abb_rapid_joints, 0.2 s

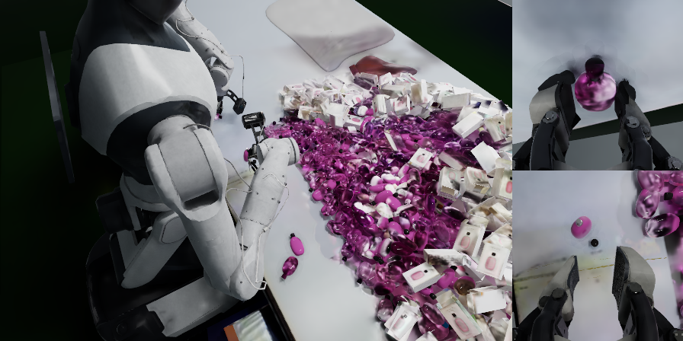R joints -81 -59 56 -124 -53 -34 65, 268 5 132, 11 70 -70, 99 -16 0, 34. L joints 7 -28 34 -108 14 13 -60, 220 348 15, -19 16 -97, -63 -77 0, 38. Camera -25 -573 919, 25 52 -82, 90 -45 0
T_ROB_R: MoveAbsJ [-80.8,-59.1,56.3,-123.8,-53.5,-34.3,65.2], vmax, fine, tool0;
T_ROB_R: g_MoveTo 33.8;
T_ROB_L: MoveAbsJ [7.4,-28.3,33.5,-108.3,13.8,13.3,-60.2], vmax, fine, tool0;
T_ROB_L: g_MoveTo 37.6;

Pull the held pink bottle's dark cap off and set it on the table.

T_ROB_R: MoveAbsJ [-79.5,-62.7,54.2,-122.7,-53.8,-32.3,66.7], vmax, fine, tool0;
T_ROB_R: g_MoveTo 34.8;
T_ROB_L: MoveAbsJ [4.8,-18.6,33.7,-116.2,17.6,12.1,-56.3], vmax, fine, tool0;
T_ROB_L: g_MoveTo 0.0;
